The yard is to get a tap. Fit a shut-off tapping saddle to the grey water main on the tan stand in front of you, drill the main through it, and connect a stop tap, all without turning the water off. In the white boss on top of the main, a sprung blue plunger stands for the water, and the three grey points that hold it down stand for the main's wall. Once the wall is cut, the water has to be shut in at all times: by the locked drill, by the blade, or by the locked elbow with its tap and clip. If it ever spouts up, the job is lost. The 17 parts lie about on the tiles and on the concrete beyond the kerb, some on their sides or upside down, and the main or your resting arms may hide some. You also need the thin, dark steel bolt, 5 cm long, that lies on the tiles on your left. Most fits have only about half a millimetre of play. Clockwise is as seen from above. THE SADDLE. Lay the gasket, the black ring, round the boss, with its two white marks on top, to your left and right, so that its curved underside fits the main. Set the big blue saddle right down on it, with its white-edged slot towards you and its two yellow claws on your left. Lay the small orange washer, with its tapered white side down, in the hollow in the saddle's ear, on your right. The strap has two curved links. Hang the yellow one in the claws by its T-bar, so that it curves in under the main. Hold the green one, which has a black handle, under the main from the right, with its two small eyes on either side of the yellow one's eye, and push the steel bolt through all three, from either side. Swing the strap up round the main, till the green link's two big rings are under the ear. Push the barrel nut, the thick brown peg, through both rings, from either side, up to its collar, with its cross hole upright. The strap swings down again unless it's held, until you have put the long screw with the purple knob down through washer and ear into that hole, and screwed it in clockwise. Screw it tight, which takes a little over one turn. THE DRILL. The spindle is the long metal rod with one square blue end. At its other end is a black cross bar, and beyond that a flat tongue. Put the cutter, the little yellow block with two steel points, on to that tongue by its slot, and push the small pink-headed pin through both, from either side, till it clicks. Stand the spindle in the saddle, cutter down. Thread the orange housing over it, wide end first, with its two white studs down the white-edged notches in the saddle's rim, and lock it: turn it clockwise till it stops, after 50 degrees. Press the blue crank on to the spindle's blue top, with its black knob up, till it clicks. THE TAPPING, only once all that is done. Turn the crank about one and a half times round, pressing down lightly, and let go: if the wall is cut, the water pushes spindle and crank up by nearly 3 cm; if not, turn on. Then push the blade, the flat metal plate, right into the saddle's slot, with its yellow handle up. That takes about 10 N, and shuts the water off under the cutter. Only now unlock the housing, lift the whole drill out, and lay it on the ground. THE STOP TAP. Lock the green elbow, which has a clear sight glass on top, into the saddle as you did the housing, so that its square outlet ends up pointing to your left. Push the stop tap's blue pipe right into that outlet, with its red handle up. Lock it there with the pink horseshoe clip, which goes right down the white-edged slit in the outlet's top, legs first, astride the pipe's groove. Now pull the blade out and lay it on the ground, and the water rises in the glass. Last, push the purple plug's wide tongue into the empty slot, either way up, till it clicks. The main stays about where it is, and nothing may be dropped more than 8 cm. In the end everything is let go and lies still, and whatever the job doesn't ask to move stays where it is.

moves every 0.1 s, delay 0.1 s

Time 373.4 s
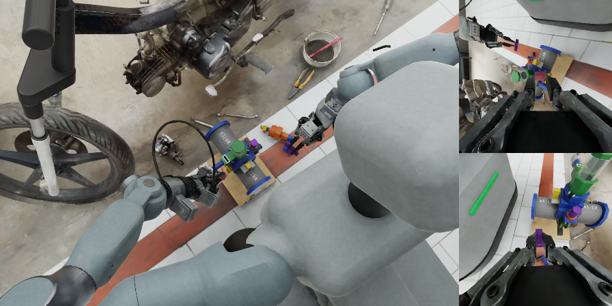C575 R545788328450576458431495572014e652672370 L494765305557575534464560428019e426645220

R475476463490512501490 L499495510491483487490
R485485475494506501490 L498498509490483487490
R495494489 L498499509490484487490
L499501508490485487490
L499502508490485487490
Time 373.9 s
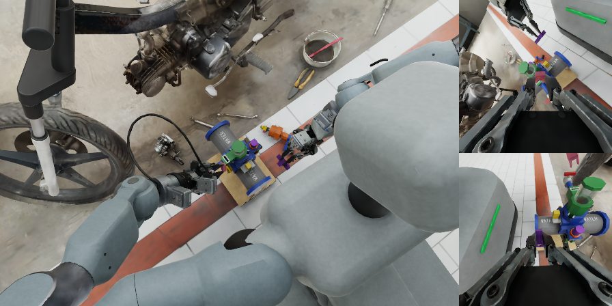C575 R538781317444571457441502581014e652675369 L494762311564565541504550413019e426646222

L499504508489485486490
L499505508489486486490e497508510
L499507508489487487490e497510510
L500507509489486487490
L501509509488487487490
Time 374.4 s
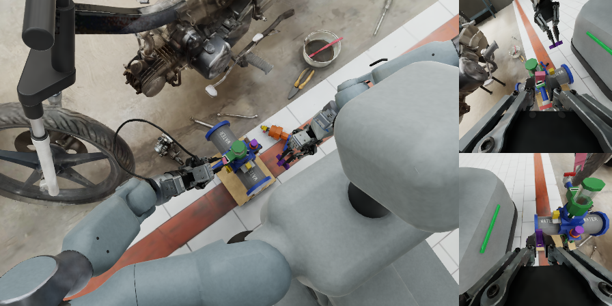C575 R538781317444571457441502581014e652675369 L494763316568556547538527412019e424649229

L501510508488488486490
L501512509488489487490e497515516
L501515508488490488490e497518513
L500509505494495493490
L499505500
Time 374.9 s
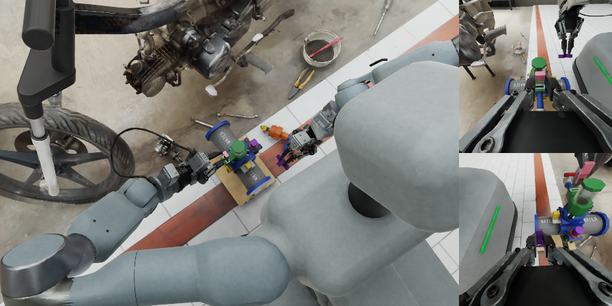C575 R538781317444571457441502581014e652675369 L495767321571550551559498419019e422654237

L499502500
hold
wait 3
L499503499
L499505499500500501490
L499505499
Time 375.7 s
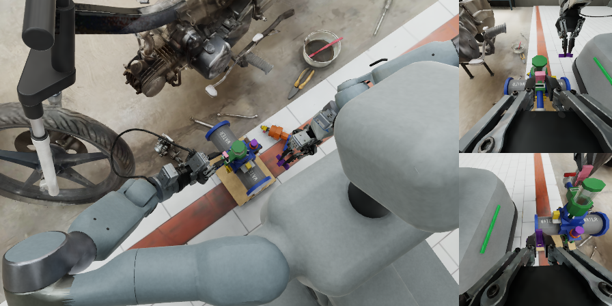C575 R538781317444571457441502581014e652675369 L495769321571549550559498419019e422655238

L499504499e500506494
L499506499500501502490e500507493
L498505500
hold
hold
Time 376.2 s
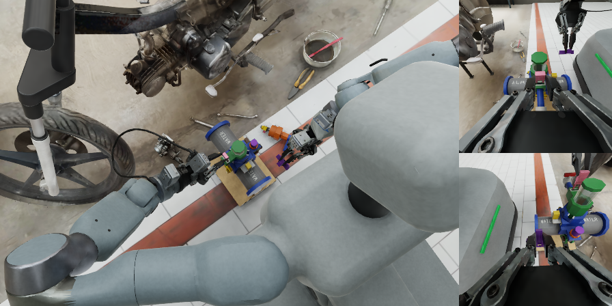C575 R538781317444571457441502581014e652675369 L495771321570551550558499419019e422657237

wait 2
L499502500
L500503499
L500504499
L501505499
L500506499e500509497
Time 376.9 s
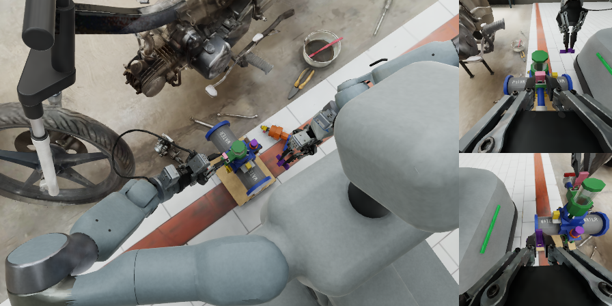C575 R538781317444571457441502581014e652675369 L495772321570551550559499419019e422658238

L500506500e500509495
L499505501500500499490
L500506500
L500507500
L500507500
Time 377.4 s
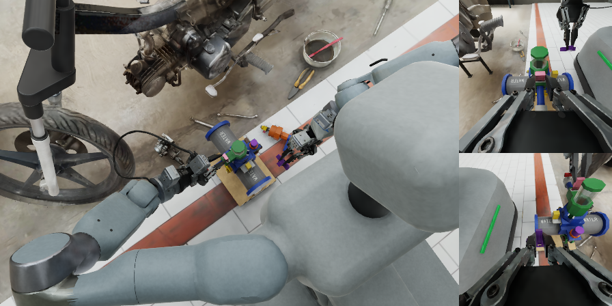C575 R538781317444571457441502581014e652675369 L495775321571550550558498419019e422661238

L500505500e501507495
L500505500e501508493
L499505500
L500504500
L500503500
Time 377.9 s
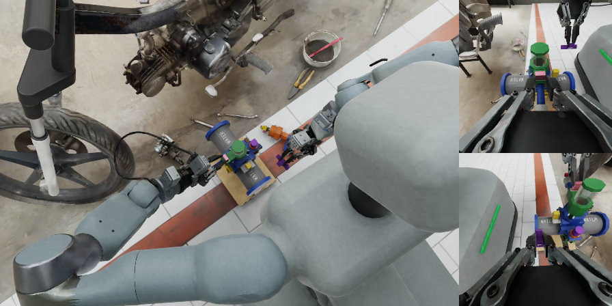C575 R538781317444571457441502581014e652675369 L495777321571550550558499419019e422663237

L500503499
L500503499
L500503499
L500503499
L499503499
L499503499
L500503499
L500503499
L499503499
L499503499
L500503499
L500503499
L500501500
L500500500
L500500500500500500514
L500501500500500500514
L500501500500500500512
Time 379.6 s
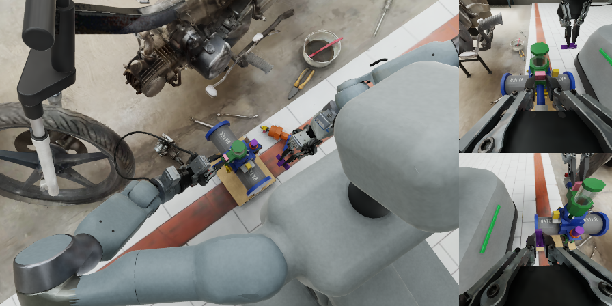C575 R538781317444571457441502581014e652675369 L495777321571550550558499419024e422663237

hold
hold
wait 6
L492494494
L484489489
L489483486498499503500
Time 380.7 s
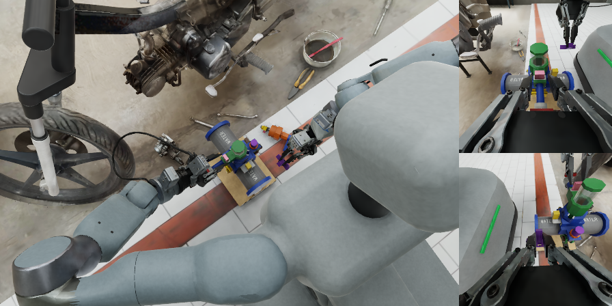C575 R538781317444571457441502581014e652675369 L493775320571550549558499418032e423662235

L502478485496499505500e509489453
L521475487495500508500e511492455
L531477491494500511500
L528481496496501506500
L527496497495501507500
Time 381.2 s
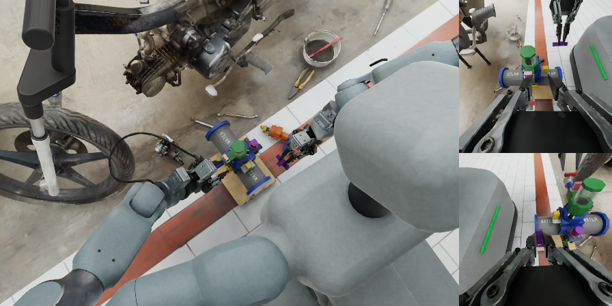C575 R538781317444571457441502581014e652675369 L497768313562564544559498419032e426658219

L525512497491500513500
L525505496494502508500
L519507499496502505500e495505523
L510515502495500507500
L512513502495501505500
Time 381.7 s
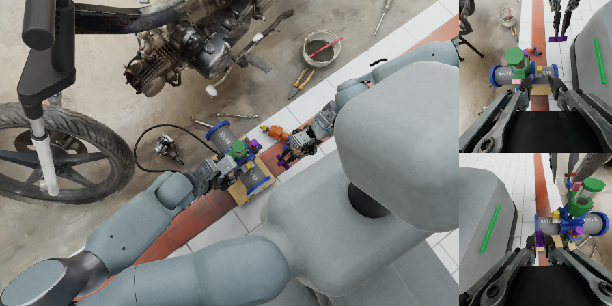C575 R538781317444571457441502581014e652675369 L505773313550578537560499420032e423658228

L508508500497501503500
L504508501498500503500
L504508501498500503500
L504507501498501502500
L503506501498500502500
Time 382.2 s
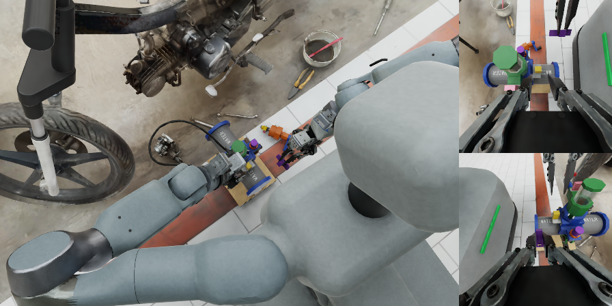C575 R538781317444571457441502581014e652675369 L509778313546583532559499419032e422660239

L501506502
L502506502499500502500
L501506502
L502505501499501502500
L501503500
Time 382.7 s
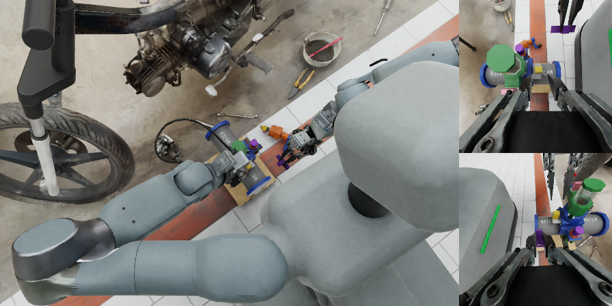C575 R538781317444571457441502581014e652675369 L509781314543585530559499419032e422662244

hold
hold
hold
L503507503499500500496
L506512505
L505513505
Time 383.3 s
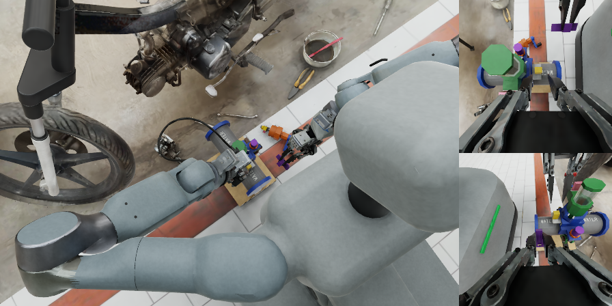C575 R538781317444571457441502581014e652675369 L510783315542586529559499419030e422663248

L504511503
L503508502
L503506502
L503505502
L503505502
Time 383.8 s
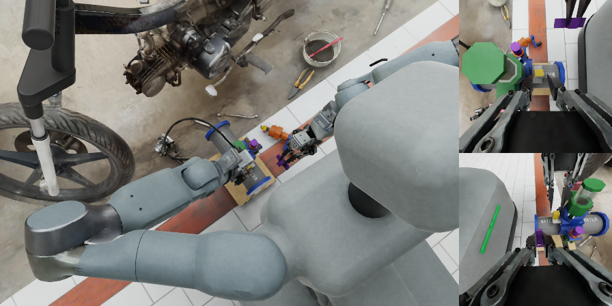C575 R538781317444571457441502581014e652675369 L512788316542586529559498419029e422666253

L502505502
L502505502
L502504502
L502503501
L501501501499500500471
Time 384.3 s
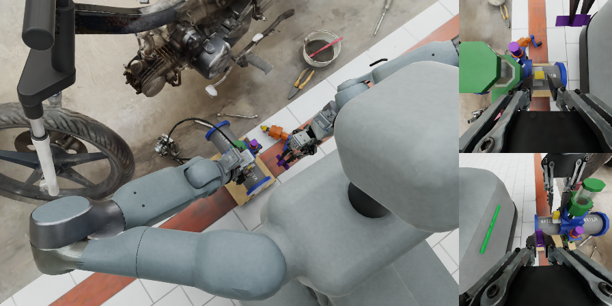C575 R538781317444571457441502581014e652675369 L514790317542586529559498419029e423668256

L500500501499500500471
L500500500500500500482
L500500500500500500483
L500500500500500500483
L500500500500500500483
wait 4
L503500495
L507500490
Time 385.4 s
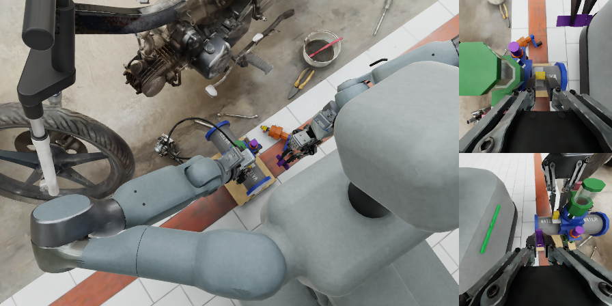C575 R538781317444571457441502581014e652675369 L514790317542586528559498419018e423668256

L510499486
L513499482
L516499477498501498490
L515499478
L516499477497501498490
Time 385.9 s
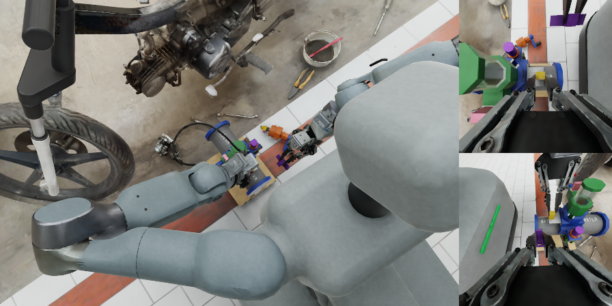C575 R538781317444571457441502581014e652675369 L516790314540586531560501420018e423670255

L517499476497501498490
L510499486
L508499488
L506499490
L506499490
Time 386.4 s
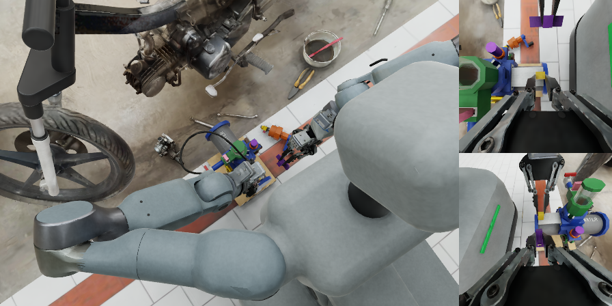C575 R538781317444571457441502581014e652675369 L521790307542586528559498419018e423671254

L504500493
L503500494
L503500494
L504499493e500498504
L504500493e500497504
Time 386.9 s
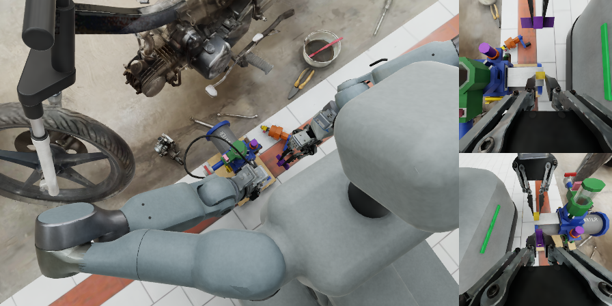C575 R538781317444571457441502581014e652675369 L523790305542586528559498419018e423672254

L504499494
L503499496
L502499497
L501500498
hold
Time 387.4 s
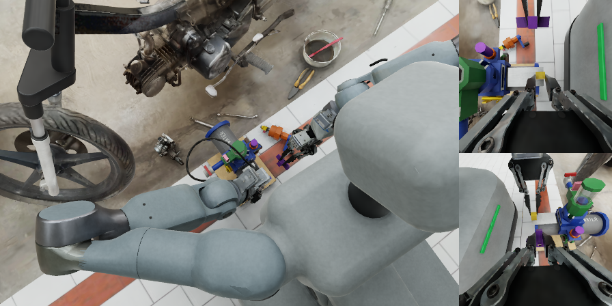C575 R538781317444571457441502581014e652675369 L524790303542586528559497419018e423672255

hold
hold
hold
hold
hold
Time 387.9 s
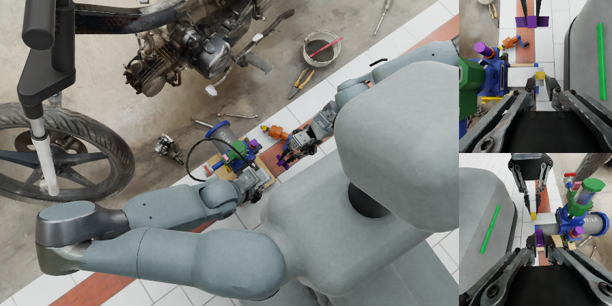C575 R538781317444571457441502581014e652675369 L524790303542586528559497419018e423671253

hold
L490494489498493497490
L480489479497486494490
L472491472496482492490
L471494472495481491490
L465514476495480491490
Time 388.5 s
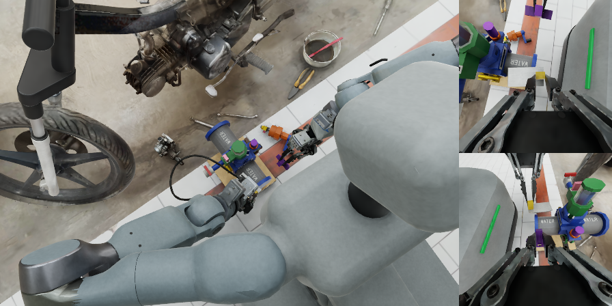C575 R538781317444571457441502581014e652675369 L516786294545583533573488432018e423667235

L462531482497479492490e511503460
L461550487496481497490e504516492
L467557493496484501490
L477554501498487506490
L482550502499488509490
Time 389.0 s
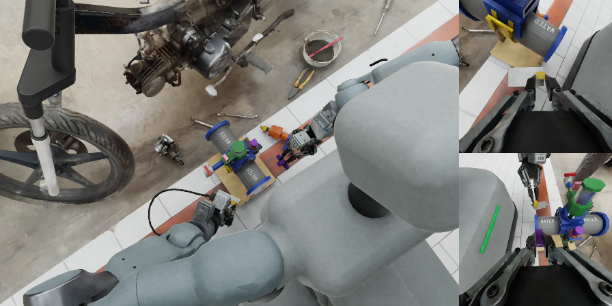C575 R538781317444571457441502581014e652675369 L500805289538582543589479460018e425671224

L488545504499489509490e505539521
L488545504499489509490e508541516
L488544505500489509490
L488544506500489510490
L493527503499494506490
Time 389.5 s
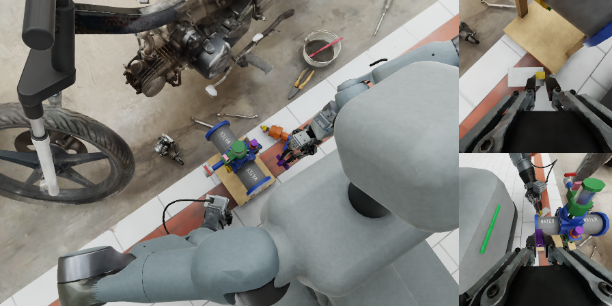C575 R538781317444571457441502581014e652675369 L493827291514587548598495481018e428689236

L499509501
L497501501
L498501502
L498501502
L498500502e501501495
L499500502e501501495
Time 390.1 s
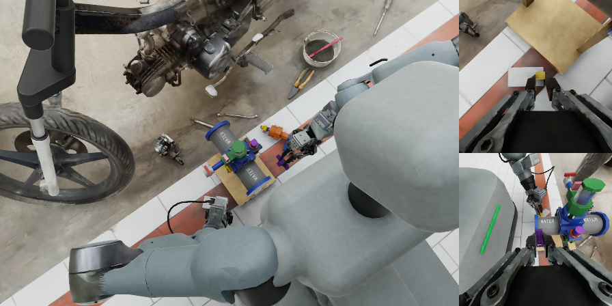C575 R538781317444571457441502581014e652675369 L492832291510587548599498484018e430695239

L498500501
hold
L498500501
L498500501
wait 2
L499506500
L499510500
L501511501
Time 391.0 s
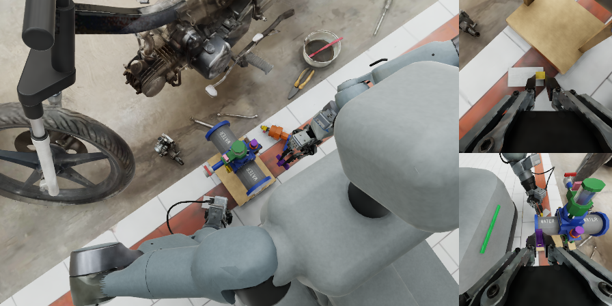C575 R538781317444571457441502581014e652675369 L491833291509587548599498484018e430696238

L501506501
L501505501
L501506501
L502507501501500501490
L502506501
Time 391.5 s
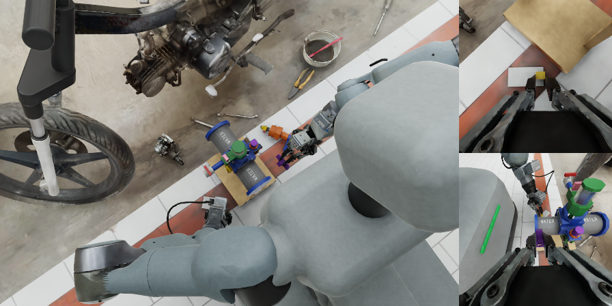C575 R538781317444571457441502581014e652675369 L491837292509587548599499484018e431698239

L503505501
L501505502
L501504502
L501502501
hold
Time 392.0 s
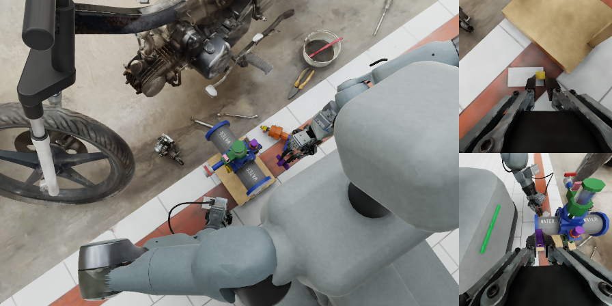C575 R538781317444571457441502581014e652675369 L491839292508587549599500484018e432700240

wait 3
L501500500500500499514
L501500500500500500513
L500500499500500500511
hold
hold
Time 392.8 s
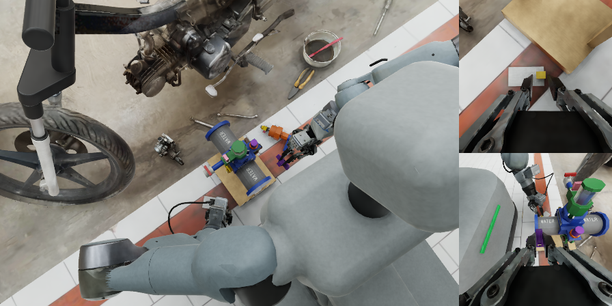C575 R538781317444571457441502581014e650676370 L491839292509587549599499484029e432700239

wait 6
R494505498507487499490 L500489496
R488510496514474498490 L499478493
R482509497517469498490 L498468494504504498500
R483510500517469498490 L498462498508509495500
R483510499516470498490e443510522 L494459500514514492500
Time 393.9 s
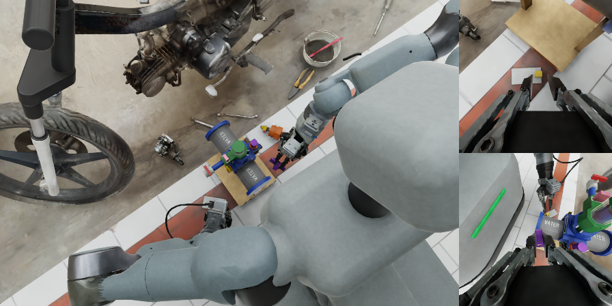C575 R534784314462581455416491554014e635679378 L492829290514585552598497479029e429693234

R485511499516472498490e442509517 L493457505519518489500e496466463
R484508498514475499490 L487453502521518487500e500470462
R487508499513476498490 L482447503523516486500
R489509500513477497490 L481446502523513488500
R489508501512479498490 L479448503522511490500
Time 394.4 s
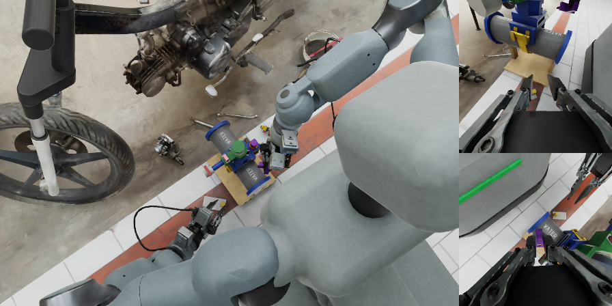C575 R527789313486593465401486504014e605681386 L491802291550553568584489447029e428679218

R490508501511480498490e453499499 L480454502518511494500e527501440
R491508501511481498490e455500496 L474449499519512496500e553519413
R493504499506489499490 L475456499516510498500e549520425
R494504500506489499490 L470465494513508501500e544514435
R494507502508485498490 L467473489509505502500e538508445
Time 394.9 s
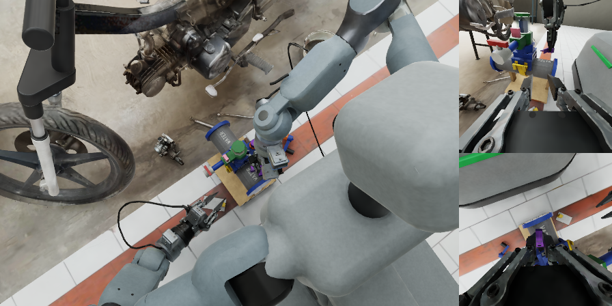C575 R523792312497598478404491472014e582680386 L493789295564533570576491435029e435682205

R491506498509483499490 L466481486506503504500e532503455
R492506501510484499490 L470488487503501504500e525501466
R492506500509484498490e471508488 L478494491501499503500e517501478
R492506501509484498490e476513487 L489499499
R494504498504492499490
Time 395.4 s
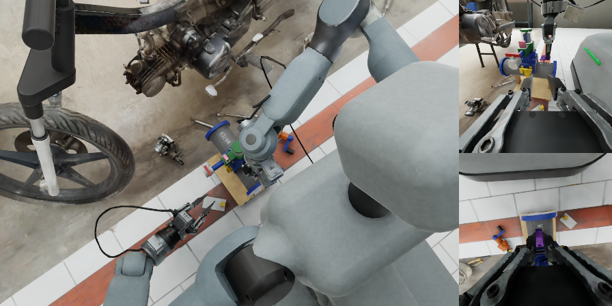C575 R519795312504600495417500444014e566679381 L484783291565530569573497432029e445684191

R498501498
R500501502
hold
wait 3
R498501503501500501490
R497501505
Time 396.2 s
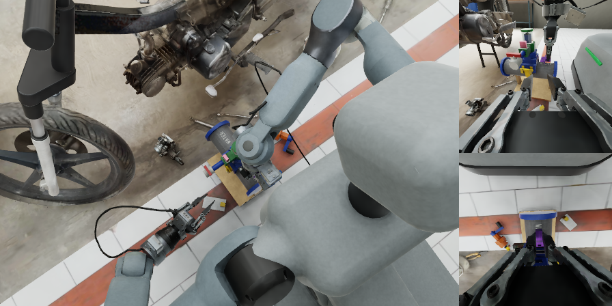C575 R518796312504600497419502441014e563682379 L484783292565530570574497432029e445685191

R498501504
R497501505502501501490e508511500
R496501506e510513500
R498501501500501501490
hold
